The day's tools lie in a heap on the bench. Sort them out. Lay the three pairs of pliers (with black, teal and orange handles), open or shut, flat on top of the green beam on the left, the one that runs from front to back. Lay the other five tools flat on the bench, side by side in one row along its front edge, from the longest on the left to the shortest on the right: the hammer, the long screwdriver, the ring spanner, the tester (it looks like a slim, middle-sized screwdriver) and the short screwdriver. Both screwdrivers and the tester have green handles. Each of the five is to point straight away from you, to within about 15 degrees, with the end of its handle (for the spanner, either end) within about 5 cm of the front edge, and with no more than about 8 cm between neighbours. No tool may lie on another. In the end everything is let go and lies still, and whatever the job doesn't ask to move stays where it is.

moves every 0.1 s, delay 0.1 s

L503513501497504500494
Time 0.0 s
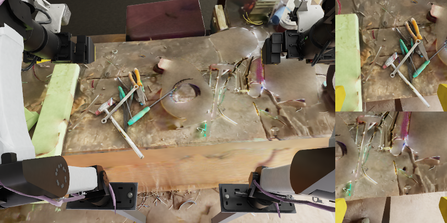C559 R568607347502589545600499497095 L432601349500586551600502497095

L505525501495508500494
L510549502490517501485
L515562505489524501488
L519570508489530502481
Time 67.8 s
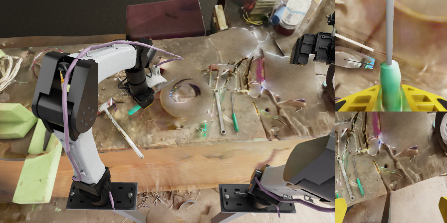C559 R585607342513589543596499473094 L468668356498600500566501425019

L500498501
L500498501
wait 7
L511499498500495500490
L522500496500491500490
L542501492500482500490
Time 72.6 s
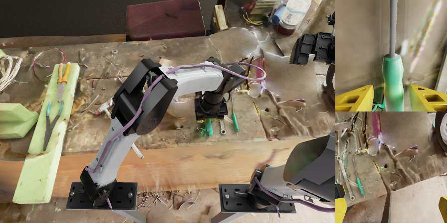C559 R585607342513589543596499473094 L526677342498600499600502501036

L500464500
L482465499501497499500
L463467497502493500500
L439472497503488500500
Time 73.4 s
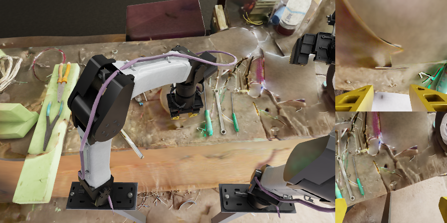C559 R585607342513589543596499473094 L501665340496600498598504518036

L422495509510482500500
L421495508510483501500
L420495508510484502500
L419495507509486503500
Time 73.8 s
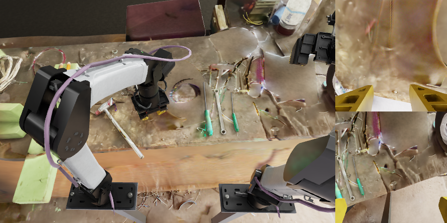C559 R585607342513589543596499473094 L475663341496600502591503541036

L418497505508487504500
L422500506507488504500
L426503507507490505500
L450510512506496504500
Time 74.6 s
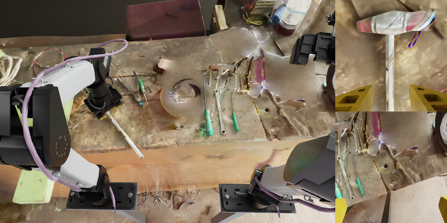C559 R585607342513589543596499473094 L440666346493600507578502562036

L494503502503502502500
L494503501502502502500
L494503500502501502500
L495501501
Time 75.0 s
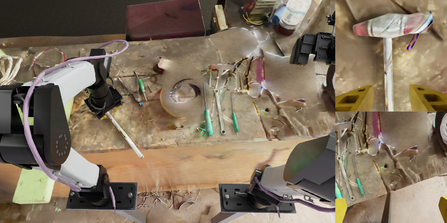C559 R585607342513589543596499473094 L440667346493599508579501561036

L496499502
L497498502
L498498501
L499498500
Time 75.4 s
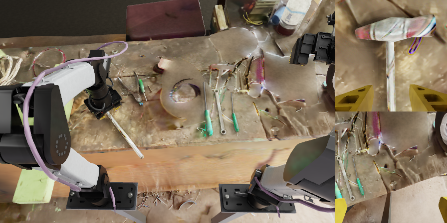C559 R585607342513589543596499473094 L439667347491599509579502561036

hold
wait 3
L498506502
L496513506
L495523507
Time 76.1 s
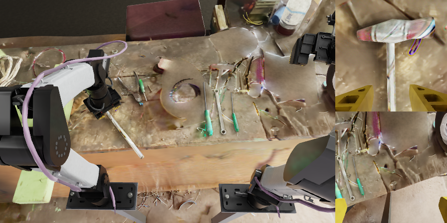C559 R585607342513589543596499473094 L438667347491599510579501561036

L495531508
L497531506
L498527507
L499517507
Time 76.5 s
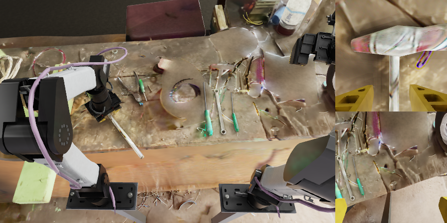C559 R585607342513589543596499473094 L437675348491599508579502561036

L500510506
L500506504
L500506501
L500506500
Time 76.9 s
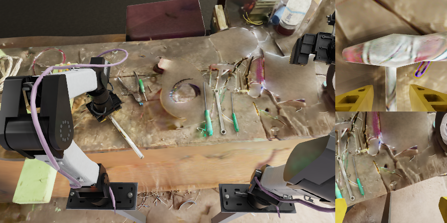C559 R585607342513589543596499473094 L437677350491599511579501561036

L500506499
L501505499
L501504499
L501502499499500500464
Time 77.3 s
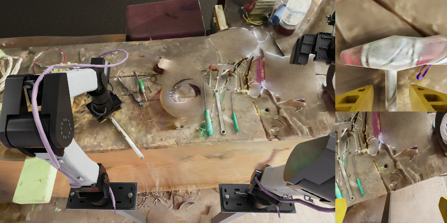C559 R585607342513589543596499473094 L436678350491599510579501561036

L501501500499500500464
L501500500499500500486
L501500500500500500490
L501500500500500500490
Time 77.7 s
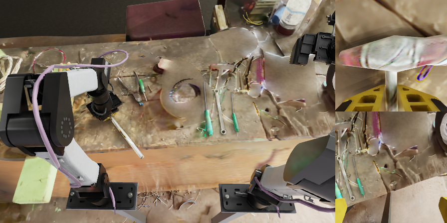C559 R585607342513589543596499473094 L436678350491599509579502561011

L501500500499500500490
L501494500
L500487500
L500479505
L499470511
L499466517
L499466519
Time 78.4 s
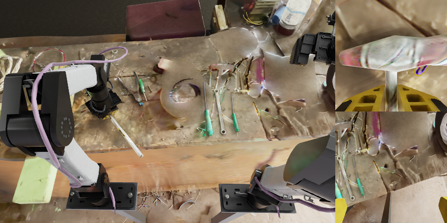C559 R585607342513589543596499473094 L436674350491599507579503561011

L500476511
L500485504
L500491499
L500492500
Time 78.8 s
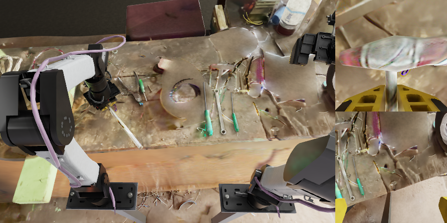C559 R585607342513589543596499473094 L436669354491599508579502561011

L500491503
L500491505
L500491506503500500490
L500492505503500500490
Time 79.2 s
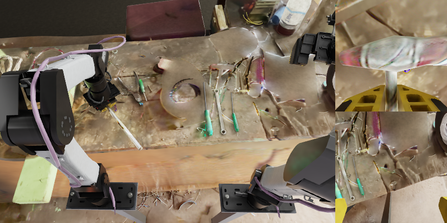C559 R585607342513589543596499473094 L436669353491599507579503561011

L500495502
L500496501
L500496501
L500496501
L500497501
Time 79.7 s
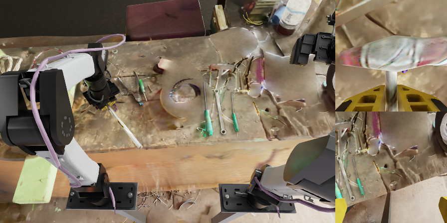C559 R585607342513589543596499473094 L436668354491599508579503561011

L500498501
hold
hold
hold
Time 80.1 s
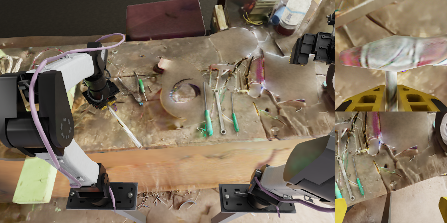C559 R585607342513589543596499473094 L436667354491599509579502561011

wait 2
L511501504500503500490
L522501508500506500490
L543502517500511501490
L559505523499515501490
L569509526498516501490
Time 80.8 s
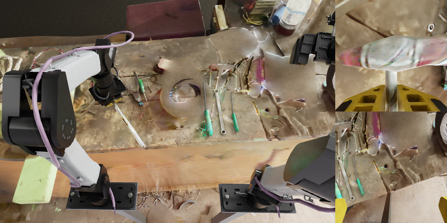C559 R585607342513589543596499473094 L445665357491599512585501553011

L570512525497516502490
L569512524497515502490
L568511524497515503490
L567511524497515503490
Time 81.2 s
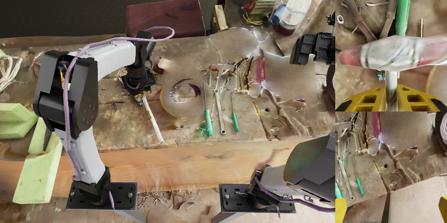C559 R585607342513589543596499473094 L470666367494599513594501533011

L567512523497516504490
L564514521497516504490
L560516518497516505490
L549522514496515506490
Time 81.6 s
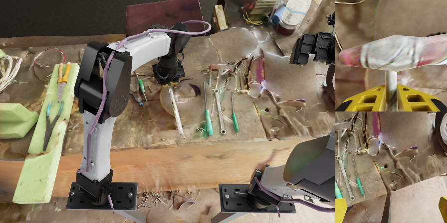C559 R585607342513589543596499473094 L495667377497599516599500515011

L541527511496514506490
L521534503495509506490
L506537498495505506490
L497530495496503505490
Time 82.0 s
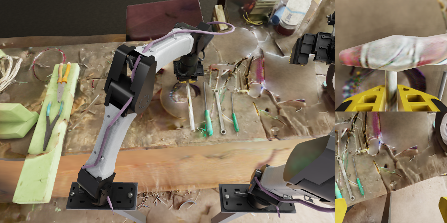C559 R585607342513589543596499473094 L509671381498599516600501503011

L496522496498502504490
L497518497498501503490
L497517497498501503490
L497516498498501503490
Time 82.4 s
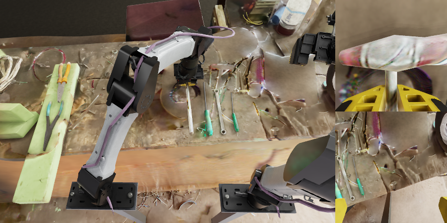C559 R585607342513589543596499473094 L509674381497599514600503501011

L497515498498501503490
L497515498498501503519
L498513497499500502519
L498509498499500502515
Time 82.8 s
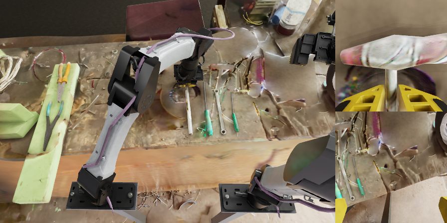C559 R585607342513589543596499473094 L509676381496599514600504501021

L498507497
L500504498
L500504498
L500503498
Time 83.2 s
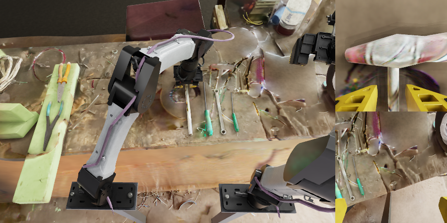C559 R585607342513589543596499473094 L508677381495599514600505501029

L500502498
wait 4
L500490498
L500481497
L501470496
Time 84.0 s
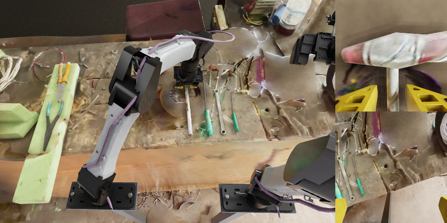C559 R585607342513589543596499473094 L508678380494599513600506500029

L503461497
L485460492500495498500
L466461486499490497500
L441465480497484497500
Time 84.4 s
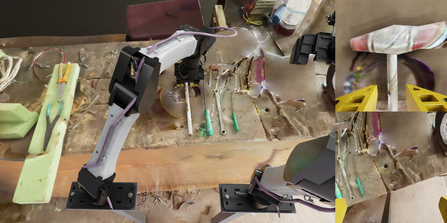C559 R585607342513589543596499473094 L507672378493599511600507500029

L426467480497479495500
L420472483497476493506
L423479483498476492506
L432486485499477491505
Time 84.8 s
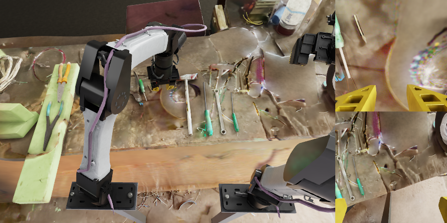C559 R585607342513589543596499473094 L482667370490599501598510520033

L437490486499479491500
L461497499501485492500
L481504509503491493500
L498503511504497494500
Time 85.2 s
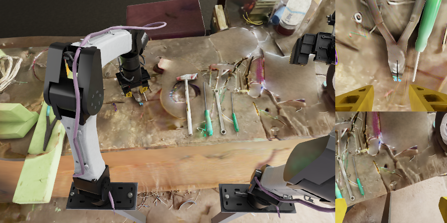C559 R585607342513589543596499473094 L461667367493600495591508541036

L505502507503499495500
L504501503501499496500
L503501501500499496500
L502500500500499497500
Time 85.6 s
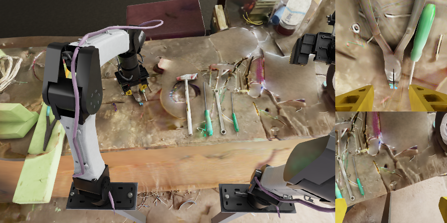C559 R585607342513589543596499473094 L461667369496600499591504542036

L502500500500499497500
hold
hold
hold
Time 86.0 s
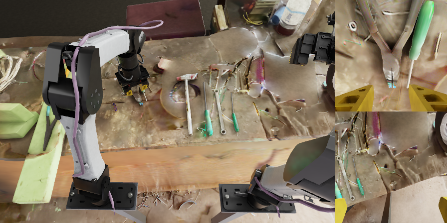C559 R585607342513589543596499473094 L462667369498600498591503542036

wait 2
L499499500
L496504505
L494510510
L493520511
